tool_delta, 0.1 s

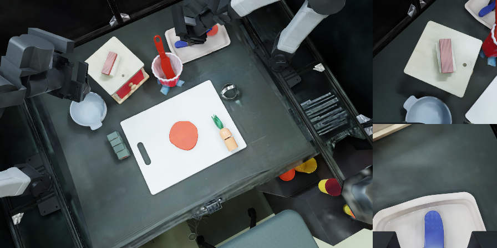R 16 832 485, -60 80 -2, -18 -11 98, 22. L -304 641 236, 19 83 52, 94 0 -35, 74. Camera 852, 0 98 20, 100 0 0

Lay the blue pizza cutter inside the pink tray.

R499498500502500500539 L500500500500500500500
